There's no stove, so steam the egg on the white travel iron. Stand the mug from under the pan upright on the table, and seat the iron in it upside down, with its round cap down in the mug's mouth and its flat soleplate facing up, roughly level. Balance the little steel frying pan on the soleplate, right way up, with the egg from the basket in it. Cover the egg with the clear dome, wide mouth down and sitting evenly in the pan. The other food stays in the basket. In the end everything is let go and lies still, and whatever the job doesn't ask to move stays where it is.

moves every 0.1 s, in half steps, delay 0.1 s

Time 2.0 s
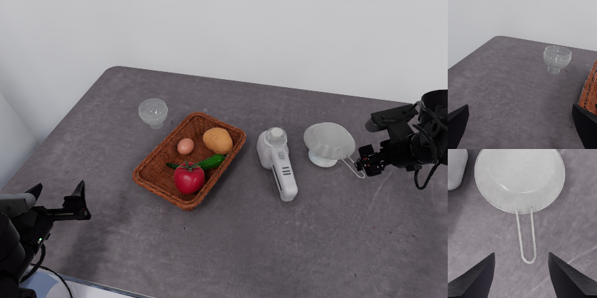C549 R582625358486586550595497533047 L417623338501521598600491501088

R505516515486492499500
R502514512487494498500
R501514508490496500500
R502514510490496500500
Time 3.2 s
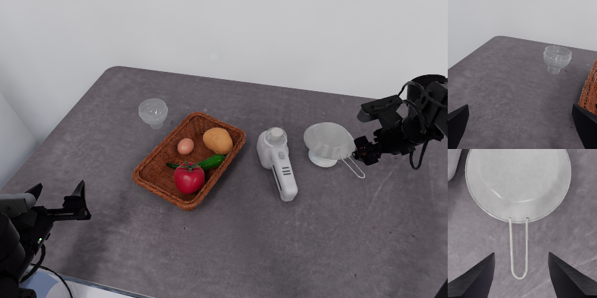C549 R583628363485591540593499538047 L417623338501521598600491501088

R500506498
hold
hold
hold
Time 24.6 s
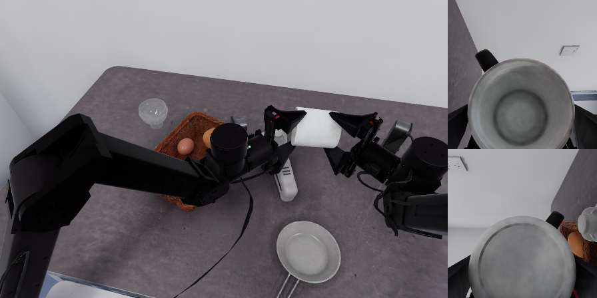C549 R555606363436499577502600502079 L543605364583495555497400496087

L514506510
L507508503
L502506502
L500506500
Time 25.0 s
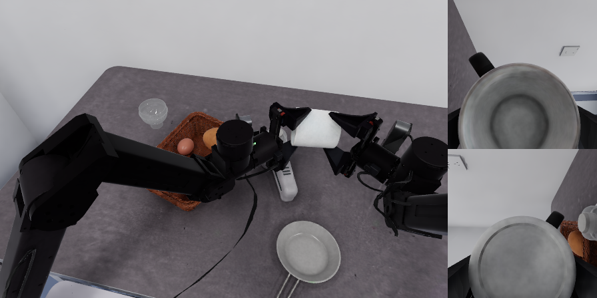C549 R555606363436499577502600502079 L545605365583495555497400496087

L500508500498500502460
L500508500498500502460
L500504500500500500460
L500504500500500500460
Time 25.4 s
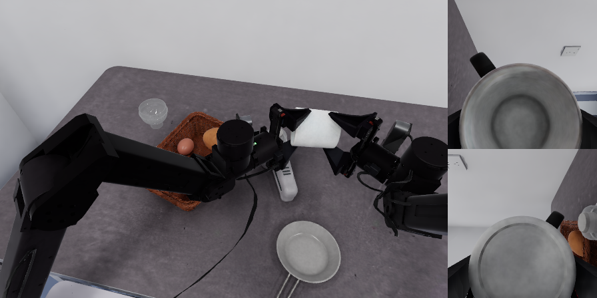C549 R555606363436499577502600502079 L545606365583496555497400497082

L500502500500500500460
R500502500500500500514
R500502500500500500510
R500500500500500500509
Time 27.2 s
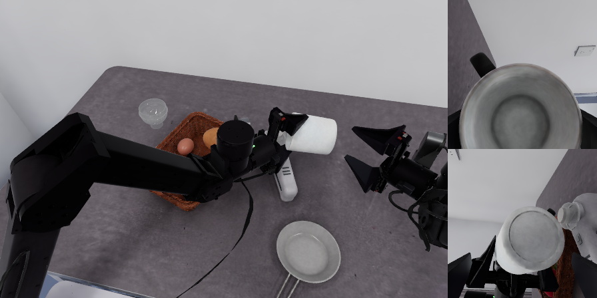C549 R564607351435515575526597504084 L542609363581511557516401496082

R482534491495488458482 L472508468503496542490
R481532495494490456490 L468514467504496544490
R479530498494492456500 L465514466504496544490
R478528500495492458500 L463516464504496544490
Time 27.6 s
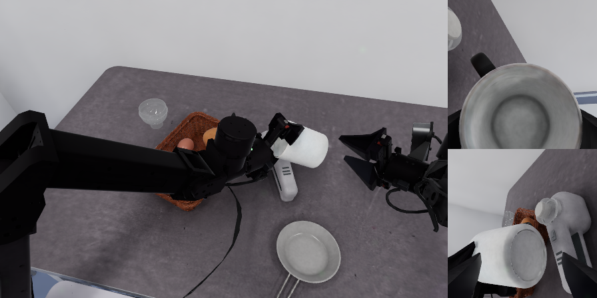C549 R561611352437531571548587504071 L536612357575529559540408495082

R478526502495492458500 L461516462504496544490
R476526504495492458500 L459518463504496544490
R474524505493492459500 L457518463504496544490
R474526505493492459500 L455520461504496544490
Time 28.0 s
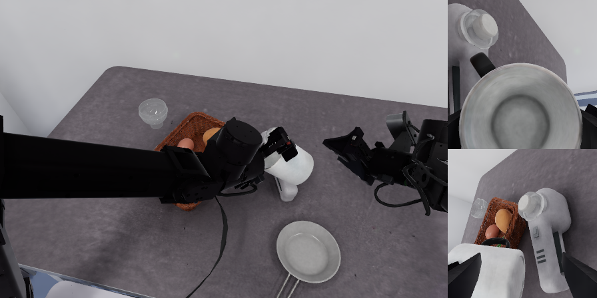C549 R556614353445548568570571506071 L529616350563548561564423495082

R474526505493492461500 L453520462504496544490
R475528507493494461500 L453522464504494546490
R475528508491494461500 L453522466504494546490
R475528508491494461500 L454520468504494544490
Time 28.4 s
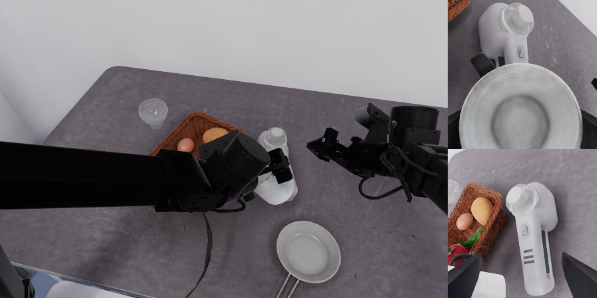C549 R551617356456562565585551509071 L521622342545564562584446495082

R475530507491494463500 L454520468506492544490
R475532507491494463500 L454524472506492546490
R477532506491494463500 L455530474506492546490
R479532508491496463500 L455536476506492548490
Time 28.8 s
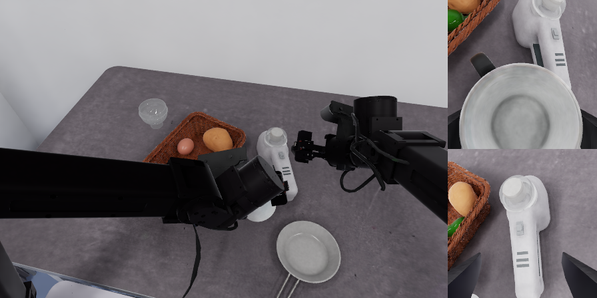C549 R545621358469573561595530512071 L514628336526572564595470495082

R481534505492496465500 L455536477506490548490
R490524500492498479500 L468518490505492530490
R492522499493498481500 L471516495506492523490
R490522502492498479500 L478516500509494519490
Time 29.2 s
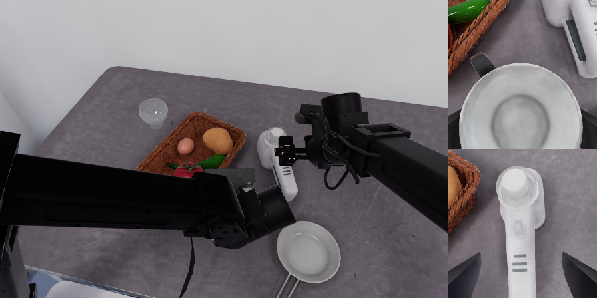C549 R543624360481578560598515512071 L509634332510576565599490497082

R486524500493496481500 L477520498508494521490
R493520497493498485500 L482518499507496515490
R499516496494498489500 L484512503508496509490
R497514496495498493500 L487506506507496505490
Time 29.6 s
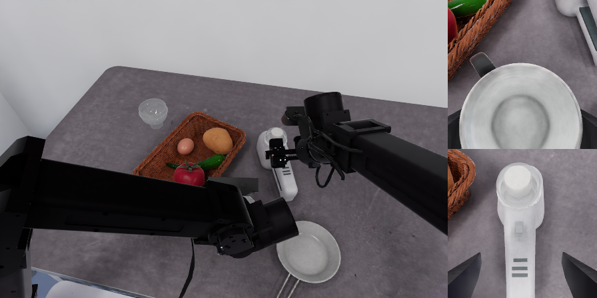C549 R540627361487580558599505514071 L508639331504576565600497497082

R497512494495498493500 L487508506507496507490
R497512494495500495500 L487508506507496507490
R497512494495500493500 L485510505507496507490
R497514496495500493500 L487508506507496505490
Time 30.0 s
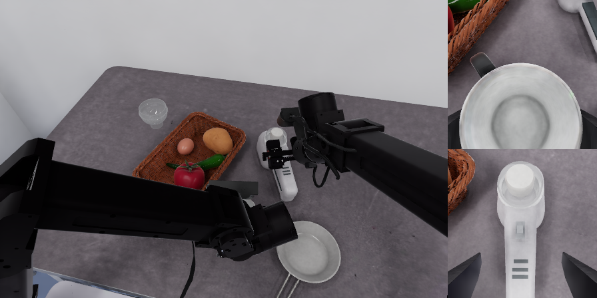C549 R540628362490581558599502515071 L508642331504576565600497497082

R497512496495500493500 L487504506507496505490
R499510494495498497500 L486504502503496506490
R501510494 L486504500503496506490
R503508493 L486504500503496506490
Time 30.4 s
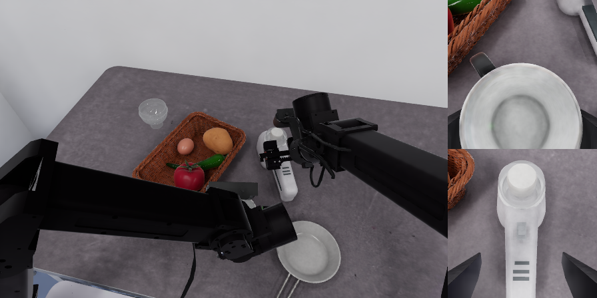C549 R539628362491581558599499516071 L508642332504574567600497497082

R501508494 L486504500501496506490
R501508494 L486504500501498508490
R501508494 L486504500501498508490
R499508494 L489504498
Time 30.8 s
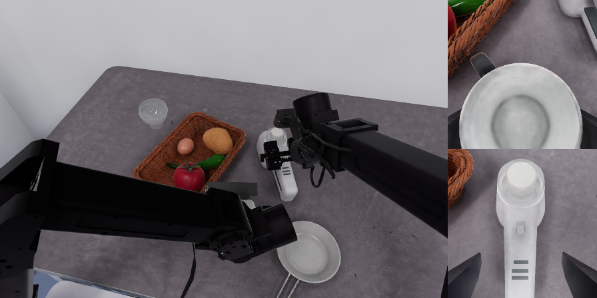C549 R539629362492582557599499516071 L507642332502573568600498498082

R499504496 L493504497
R500502498 L498502498
R500504498
hold
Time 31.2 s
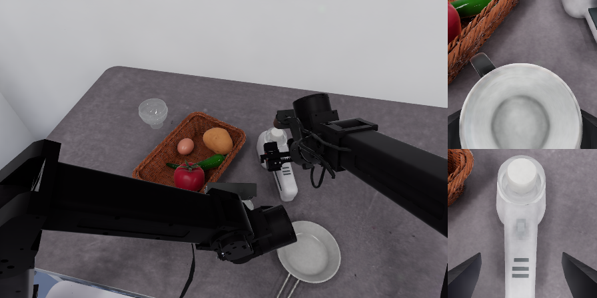C549 R539629361491582556599499516071 L507642332501573568600499499082

hold
hold
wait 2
R498516513500502500500 L500502498498500500514
R496534523 L500502498498500500506
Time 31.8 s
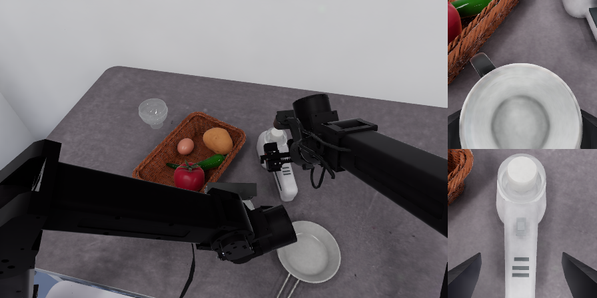C549 R539631362491582556599499516071 L507642332501573568600499499082

R494550536 L500502498500500500505
R494552546 L504498501
R495538541 L504498501
R498522533 L503490493
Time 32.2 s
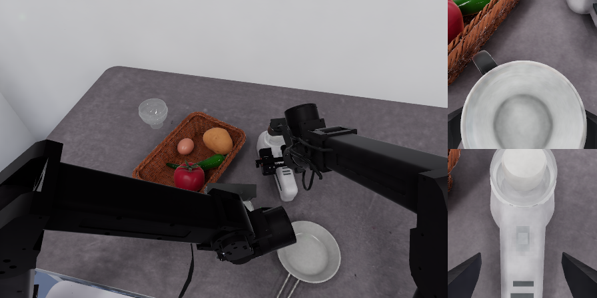C549 R538642367492584554599499516071 L506643332500574567600501499087

R497514527 L501482484
R497508519 L498462468
R500500510 L500444455
R499492508502502500460 L499436458501500492500
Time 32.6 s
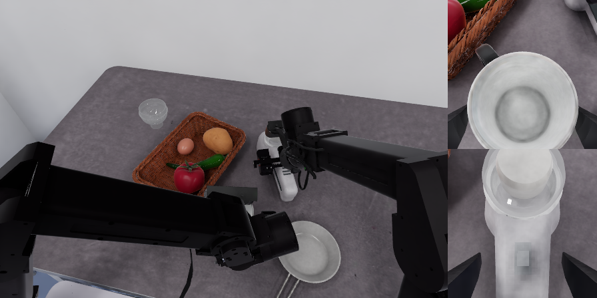C549 R537645370492583555599499516071 L507638326501574567600501498087

R499492506502502500460 L491440463502502487500
R501496504502502500460 L488450478500504478500
R502498502502502500460 L485462486501508469500
R500498502502502500460 L487466496499510462471
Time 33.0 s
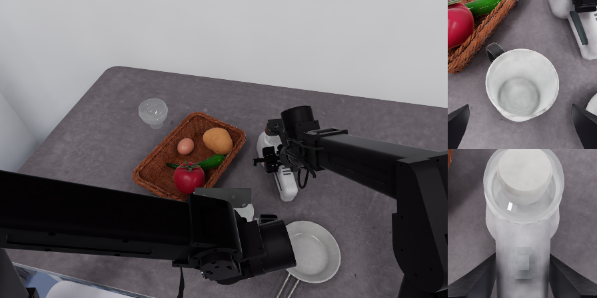C549 R537644371492583556599499516043 L504629320512573567599488495087

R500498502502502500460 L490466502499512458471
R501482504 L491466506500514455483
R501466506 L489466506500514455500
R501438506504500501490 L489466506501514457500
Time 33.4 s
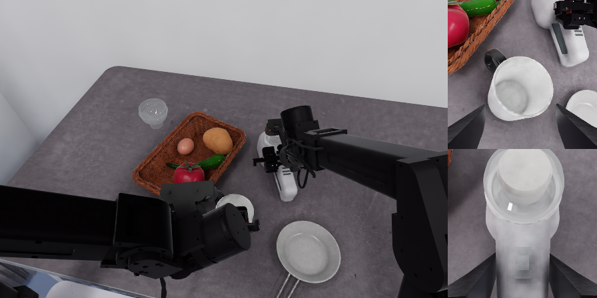C549 R537644370493584554599499515043 L500624321535568564592463488059

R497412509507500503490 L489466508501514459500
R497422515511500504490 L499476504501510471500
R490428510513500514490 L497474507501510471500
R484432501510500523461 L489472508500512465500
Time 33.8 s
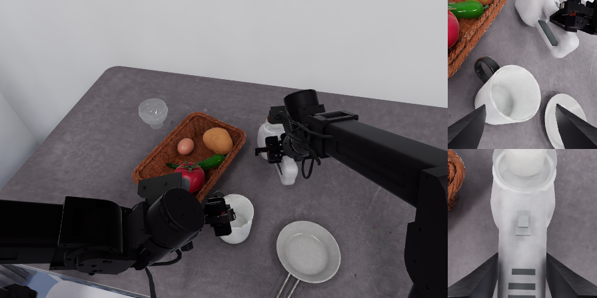C549 R537630370490581557599503514021 L496620322553559561581444483059

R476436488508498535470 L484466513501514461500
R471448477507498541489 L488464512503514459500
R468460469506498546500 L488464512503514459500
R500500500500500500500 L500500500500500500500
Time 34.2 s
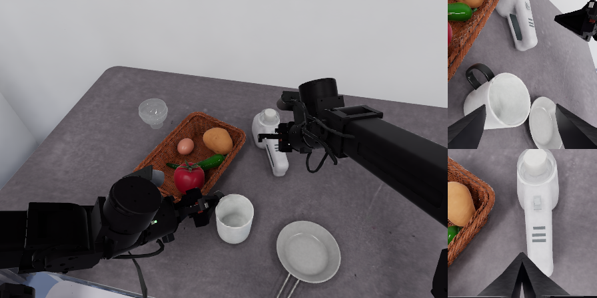C549 R533621367473574561596523514000 L492617325567547557567428480059

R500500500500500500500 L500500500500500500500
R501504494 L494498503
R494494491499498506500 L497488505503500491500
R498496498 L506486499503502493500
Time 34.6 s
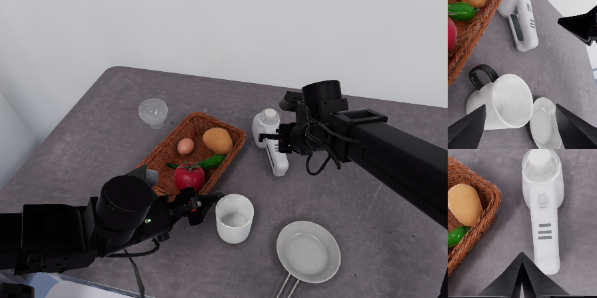C549 R534621367474575561597522514000 L491618325566549558569430481059

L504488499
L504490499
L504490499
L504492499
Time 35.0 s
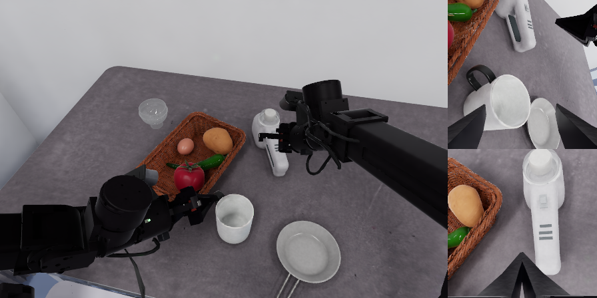C549 R534621367474575561596523514000 L491618325566548558568429480059

L502494500
hold
hold
hold
